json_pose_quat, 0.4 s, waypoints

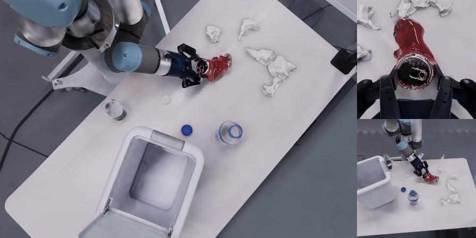R 342 347 56, 16 75 -64, 98 -22 -1, 56. Camera 573 177 935, -11 4 -99, 33 94 0
{"arm": {"position": [0.342, 0.347, 0.056], "rotation": [0.267, -0.709, -0.564, -0.328], "gripper": 0.056}}

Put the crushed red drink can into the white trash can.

{"arm": {"position": [0.397, 0.312, 0.198], "rotation": [0.258, -0.737, -0.511, -0.359], "gripper": 0.016}}
